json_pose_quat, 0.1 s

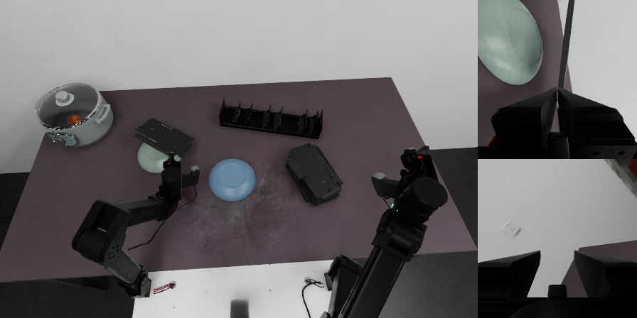R 229 -475 422, 80 -60 -5, -42 -50 -76, 44. L 427 239 121, 94 17 -30, 33 -18 93, 1. Camera -97 -3 986, 51 -1 -86, -3 -100 -1
{"right": {"position": [0.229, -0.475, 0.422], "rotation": [0.076, -0.528, 0.497, -0.685], "gripper": 0.044}, "left": {"position": [0.427, 0.239, 0.121], "rotation": [0.323, 0.586, 0.555, 0.494], "gripper": 0.001}}

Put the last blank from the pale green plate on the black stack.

{"right": {"position": [0.229, -0.476, 0.422], "rotation": [0.075, -0.529, 0.497, -0.684]}, "left": {"position": [0.423, 0.203, 0.126], "rotation": [0.343, 0.598, 0.534, 0.489], "gripper": 0.000}}
